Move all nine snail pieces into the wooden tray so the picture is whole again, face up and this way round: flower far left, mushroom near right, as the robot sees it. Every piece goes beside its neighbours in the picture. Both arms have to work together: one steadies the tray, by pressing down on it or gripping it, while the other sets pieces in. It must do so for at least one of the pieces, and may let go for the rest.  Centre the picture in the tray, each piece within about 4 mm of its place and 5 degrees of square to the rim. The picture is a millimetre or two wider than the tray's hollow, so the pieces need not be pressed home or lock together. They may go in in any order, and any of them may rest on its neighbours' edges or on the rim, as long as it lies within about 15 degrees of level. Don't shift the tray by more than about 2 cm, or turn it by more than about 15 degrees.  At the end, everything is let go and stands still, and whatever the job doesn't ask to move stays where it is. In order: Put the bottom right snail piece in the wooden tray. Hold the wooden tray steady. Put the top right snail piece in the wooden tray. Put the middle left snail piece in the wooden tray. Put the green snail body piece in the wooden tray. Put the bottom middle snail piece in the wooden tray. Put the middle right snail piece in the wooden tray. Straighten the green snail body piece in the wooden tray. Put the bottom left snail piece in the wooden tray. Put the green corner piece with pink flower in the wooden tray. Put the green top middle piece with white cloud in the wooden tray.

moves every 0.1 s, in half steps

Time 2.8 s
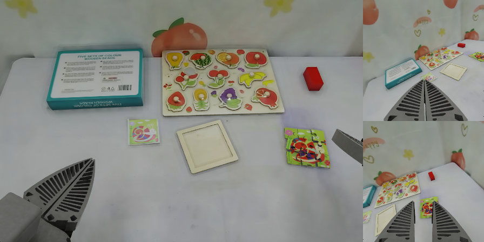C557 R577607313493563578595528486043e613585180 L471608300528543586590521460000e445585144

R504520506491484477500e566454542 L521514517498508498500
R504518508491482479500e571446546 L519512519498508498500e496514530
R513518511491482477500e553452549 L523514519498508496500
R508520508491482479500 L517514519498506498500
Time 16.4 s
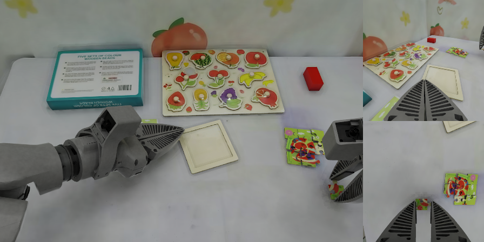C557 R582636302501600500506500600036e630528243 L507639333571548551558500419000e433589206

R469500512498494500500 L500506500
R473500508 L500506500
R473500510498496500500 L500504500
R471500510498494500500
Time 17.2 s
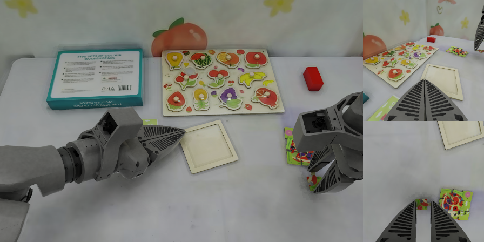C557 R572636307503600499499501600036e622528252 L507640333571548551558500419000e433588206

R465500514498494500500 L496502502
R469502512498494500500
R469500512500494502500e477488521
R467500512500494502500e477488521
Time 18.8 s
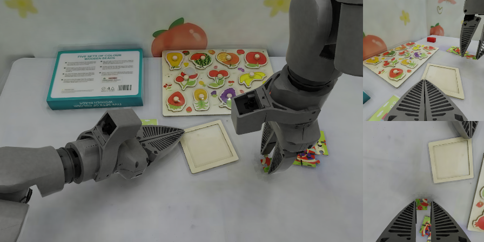C557 R550636316506600496483505598036e601525266 L507640333571548551558500419000e432588206

R467502512498492500500 L494510496
R467500512500494502500e469488512 L494510496
R467502512500494502500e469486512 L494510496
R467498520500494500500 L494510496
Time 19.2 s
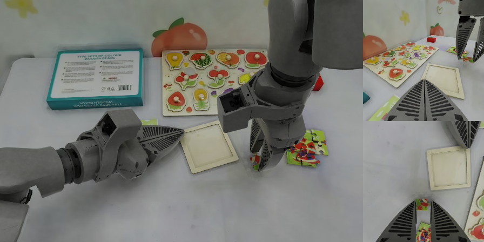C557 R545636318507600495479506598036e595524268 L507640333572547551558501419000e432588206

R465498518500492500500 L494510498
R467502510498492500500 L494510498
R469504510498494500500 L494510498
R471504510500494500500 L494510498
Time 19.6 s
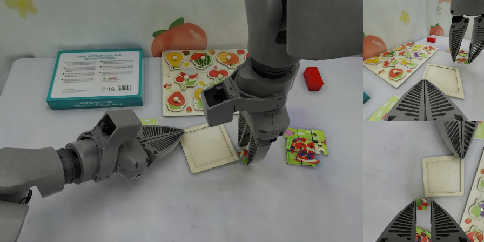C557 R540636320508600495476507597036e590525270 L507640333572547551558501419000e432588206

R473504510e468492506 L494510498
R473502508498494500500e468488506 L494510498
R473496514 L494510498
R480498507 L494510498
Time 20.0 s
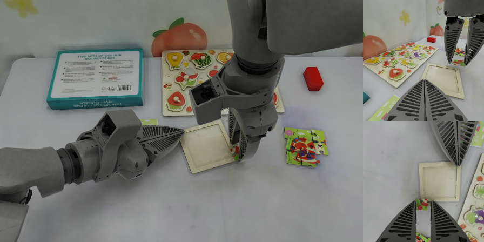C557 R536637323509600495473507596036e584524271 L507640333572547551558501419000e432588206

R484502503500498502500 L494510498
R484504503 L494510498
R482504503498496502500 L494510498
R482504503e476492503 L494510498
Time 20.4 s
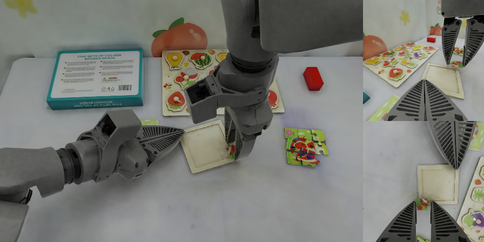C557 R534637323508600495471508596036e582525271 L507640333572547551558501419000e432588206

R484504505e476490503 L494510498
R481496511502496500500 L494510498
R481498509 L494510498
R486502505 L494510498
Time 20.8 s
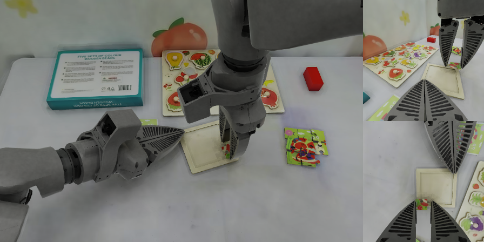C557 R532637324509599495470508595036e578524271 L507640333572547551558501419000e432588206

R488504505498498502500 L494510498
R488504503 L494510498
R488502503e482494501 L494510498
R490506501e486490501 L494510498
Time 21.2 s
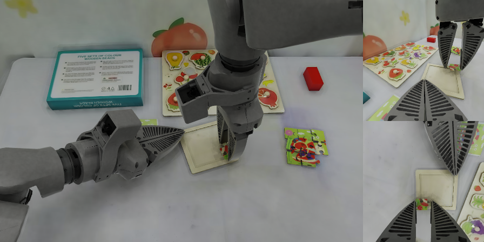C557 R531638324509599493469510595036e576524271 L507640333572547551558501419000e432588206

R488504507 L494510498
R490506505 L494510498
R494508502 L494510498
R496508500 L494510498
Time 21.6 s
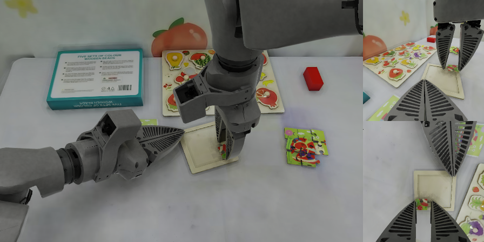C557 R530639325509599494469509595036e575524271 L507640333572547551558501419000e432588206

R496504500 L494510498
R494502502 L494510498
R494502502 L494510498
R496504500 L494510498
R496504498 L494510498
R496502500 L494510498
R494502498 L494510498
R494502498 L494510498
R494502498 L494510498
R494502498 L494510498
R494504498 L494510498
R496502500 L494510498
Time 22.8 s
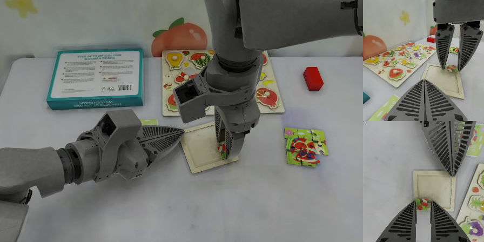C557 R530639325509599494469508595036e575524271 L507640333572547551558501419000e432588206

L494510498
L494510498
L494510498
R500504502 L494510498
R500508502 L494510498
R502508502 L494510498
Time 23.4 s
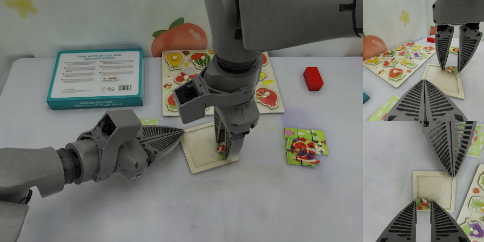C557 R530640325508599494469509595036e574525271 L507640333572547551558501419000e432588206

R502506502 L494510498
R502504502 L494510498
L494510498
Re494492502 L494510498
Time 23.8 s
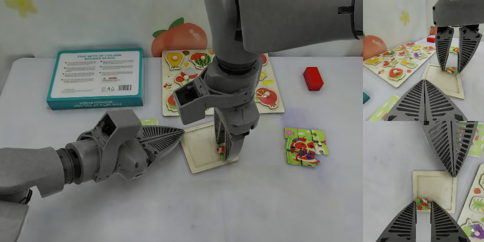C557 R530641324508599493469509595036e574525271 L507640333572547551558501419000e432588206

Re494492502 L494510498
R496494508 L494510498
R498496506 L494510498
R498498504 L494510498
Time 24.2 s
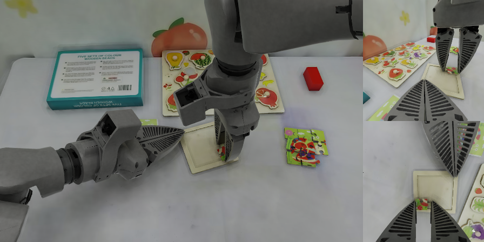C557 R530641325508599494469509595036e574524271 L507640333572547551558501419000e432588206

R498498504 L494510498
R500498504 L494510498
L494510498
L494510498
L494510498
L494510498
L494510498
L494510498
L494510498
L494510498
R500500500500500500509 L494510498
R500500500500500500509 L494510498
R500500500500500500507 L494510498
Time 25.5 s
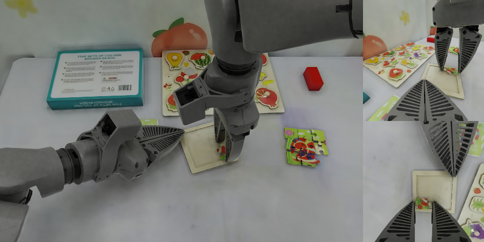C557 R530641325508599494469509595042e574524271 L507640333572547551558501419000e432588206

L494510498
L494510498
L494510498
R500494500 L494510498
R500490500 L494510498
R500484498 L494510498
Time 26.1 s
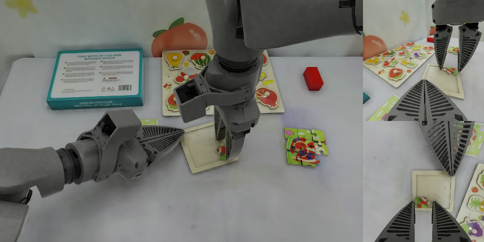C557 R530640326508600494469508595043e574523272 L507640333572547551558501419000e432588206

R498482496 L494510498
R500488496 L494510498
R500494496 L494510498
R500498494 L494510498
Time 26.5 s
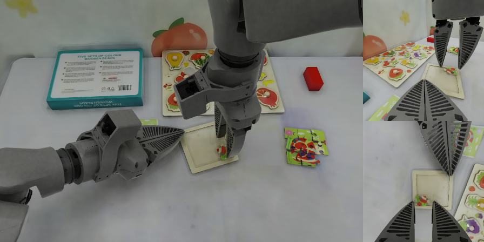C557 R530638326508600494469508595043e574522272 L507640333572547551558501419000e432588206

R498500494 L494510498
R498500494 L494510498
R498500494 L494510498
R500500494 L494510498
R500500494 L494510498
R498500494 L494510498
R498500496 L494510498
L494510498
L494510498
L494510498
L494510498
R524500507500504500500e512496501 L494510498
R586502531502518502500e550492499 L494510498
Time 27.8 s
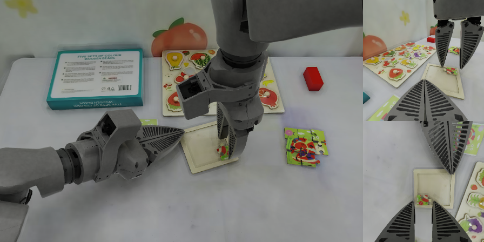C557 R534638326508599493472508595043e578521271 L507640333572547551558501419000e432588206

R661502553506534504500e597486492 L494510498
R711502554506544506500e627484479 L494510498
R722504535506548508500e630484468 L494510498
R691504517506542508500e612488460 L494510498
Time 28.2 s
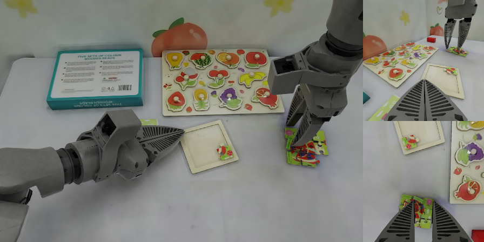C557 R573639334502600495500505600043e598519268 L507640333572547551558501419000e432588206

R624502503504528508500e574494470 L494510498
R552502501502512504500e533498486 L494510498
R510500501 L494510498
L494510498
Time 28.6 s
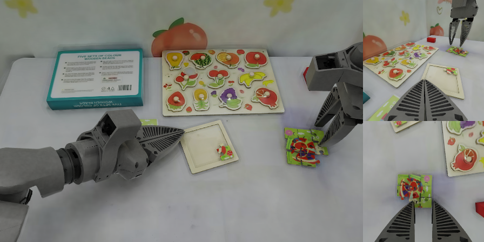C557 R584639334500600496509504600043e606518264 L507640333572547551558501419000e432588206

L494510498
L494510498
L494510498
L494510498
L494510498
L494510498
L494510498
L494510498
L494510498
L494510498
L494510498
R502506502 L494510498
R502512502500502500500 L494510498
R502516502 L494510498
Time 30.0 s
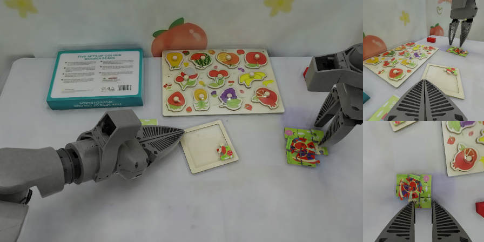C557 R584641335500600497509503600043e606519264 L507640333572547551558501419000e432588206

R498516500 L494510498
R498512500 L494510498
R496508500 L494510498
R496506502 L494510498
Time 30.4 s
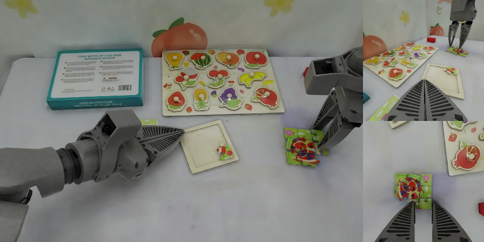C557 R584642334500600496510503599043e605520265 L507640333572547551558501419000e432588206

R496506502 L494510498
R496504502 L494510498
R496502500 L494510498
R496502500500500502490 L494510498
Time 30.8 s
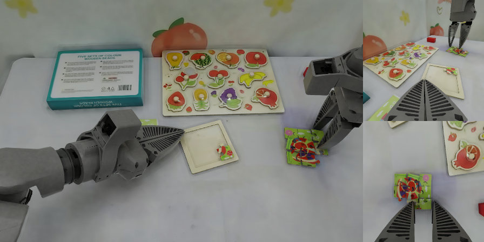C557 R584643335500600497510503599042e605520265 L507640333572547551558501419000e432588206

R496502500500500502490 L494510498
R496502500500500502493 L494510498
R496502500 L494510498
R496504500 L494510498
L494510498
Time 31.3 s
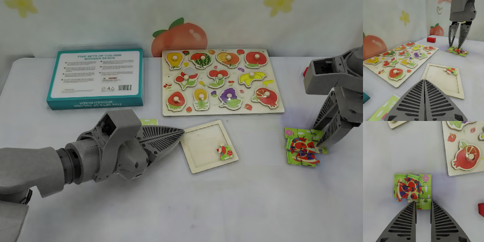C557 R584643335499600497510503599036e605520265 L507640333572547551558501419000e432588206

R498498500 L494510498
R498494500 L494510498
R498488500 L494510498
R498482498 L494510498
R498476496 L494510498
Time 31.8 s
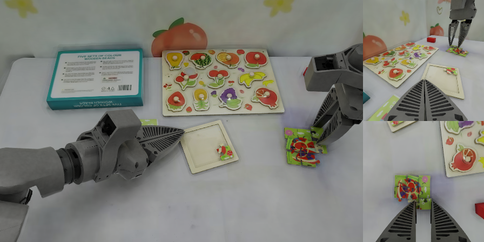C557 R583640335499600497509503600036e606519264 L507640333572547551558501419000e432588206

R502470494 L494510498
R504476496 L494510498
R504488496 L494510498
R504498494 L494510498
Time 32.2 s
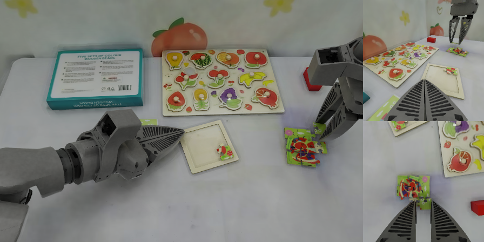C557 R583637335499600497509503600036e607517264 L507640333572547551558501419000e432588206

R502500494 L494510498
R502500496 L494510498
R502500496 L494510498
R502500496 L494510498
R502500496 L494510498
R502500496 L494510498
R504500496 L494510498
R504500498 L494510498
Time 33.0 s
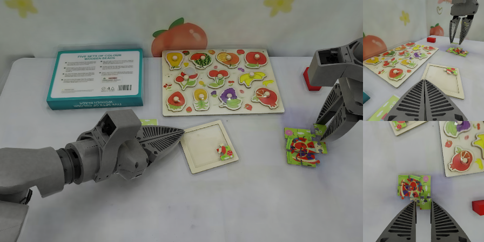C557 R584637335499600497509503599036e606516264 L507640333572547551558501419000e432588206

L494510498
L494510498
L494510498
R480500505500494496500e484502507 L494510498
R423502520505482490500e447506523 L494510498
R346506531511466485500e402514538 L494510498
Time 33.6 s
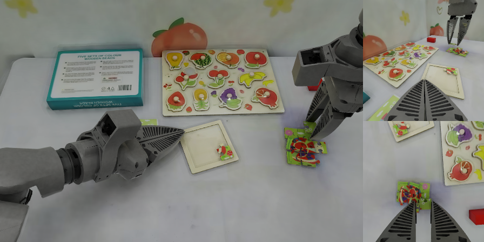C557 R574637337504600499502501600036e599517267 L507640333572547551558501419000e432588206

R286510526517456483500e368522538 L494510498
R257512502517454485500e356528528 L494510498
R275512477515458489500e369528512 L494510498
R343510475510472495500e412520503 L494510498
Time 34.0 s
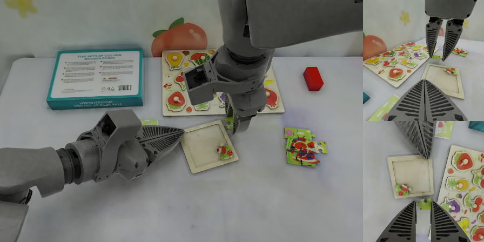C557 R535637339511599511477492597036e577521272 L507640333572547551558501419000e432588206

R431508484504486498500e462510500 L494510498
R482504497 L494510498
R496502502 L494510498
R494502502 L494510498
R494500502 L494510498
R496500502 L494510498
R496500502 L494510498
R496500504 L494510498
R496500504 L494510498
R496500502 L494510498
R496500502 L494510498
R496500502 L494510498
R496500502 L494510498
R496500502 L494510498
R496502502 L494510498
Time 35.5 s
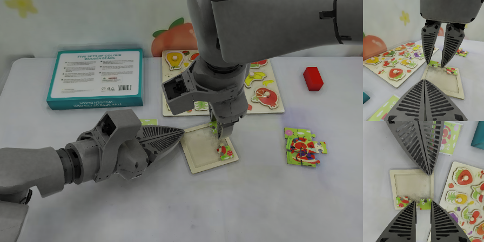C557 R527638337511599513471491595036e572523272 L507640333572547551558501419000e432588206

R494506500500496500500 L494510498
R496508500 L494510498
R498508500 L494510498
R500508500 L494510498
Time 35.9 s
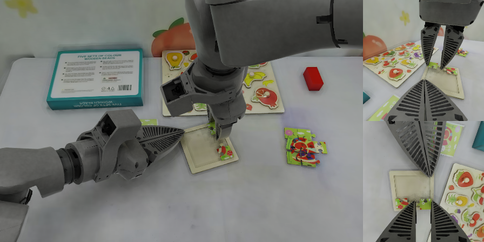C557 R526639337511599513470491595036e571523271 L507640333572547551558501419000e432588206

R500506500 L494510498
R502504502 L494510498
L494510498
L494510498
L494510498
L494510498
L494510498
L494510498
L494510498
L494510498
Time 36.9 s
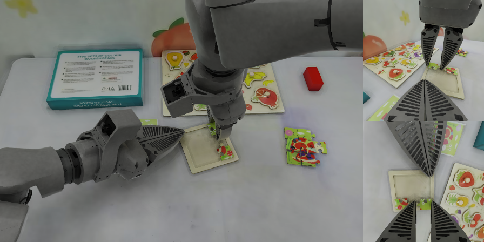C557 R526640337511599513470491595036e571524271 L507640333572547551558501419000e432588206

L494510498
L494510498
L494510498
L494510498
R500500500500500500509 L494510498
R500500500500500500509 L494510498
R500500500500500500507 L494510498
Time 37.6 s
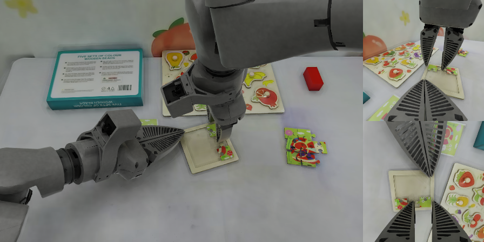C557 R526640337511599513470491595042e571524271 L507640333572547551558501419000e432588206

L494510498
L494510498
L494510498
R500494500 L494510498
R500488500 L494510498
R506482498500502502500 L498500500
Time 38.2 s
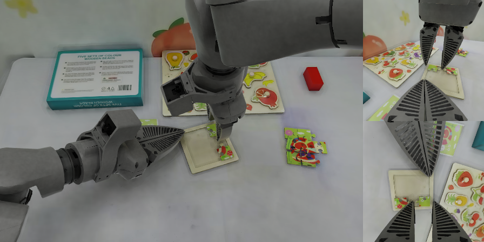C557 R527639337511599513469490595043e572523271 L507640333572547551558500419000e432588206

R514482495500506502500 L500490502
R522486495500512504492 L496482498
R524488493500514504492 L492478494
R528490494500514504494 L486480493
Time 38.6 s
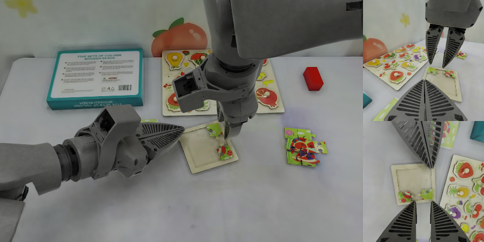C557 R531637336510599512476490597034e576521272 L507637333571548551558500419000e432588205

R522492495500512504500 L486484493
R524494495498512504500 L486488491
R524494493498514504500 L487492489
R526494494498514504500 L487494489
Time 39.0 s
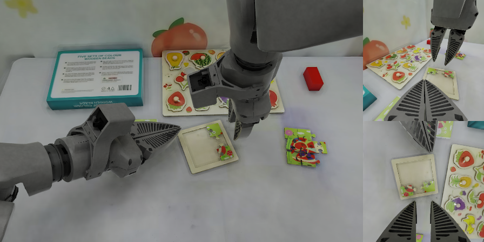C557 R537637335509599511484491598034e581520271 L505634331571548551558501419000e430588204

R528494494500514504500 L487496489
R528494496500514506500 L487496489
R518496495498510504500 L490496491e484494497
R518496497498510504500 L487494487e480492493
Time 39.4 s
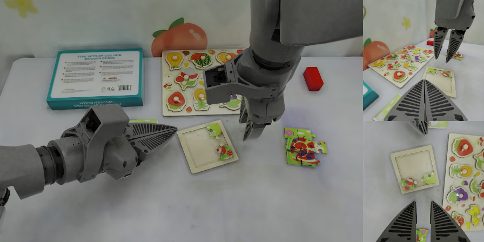C557 R542637335507599509492491599034e586519271 L503633330572548551558500419000e428587202

R520496493498514504500 L481492483
R528496494498516504500 L477490481
R526496494498514504500 L477488479
R526496494500514504500 L477490477
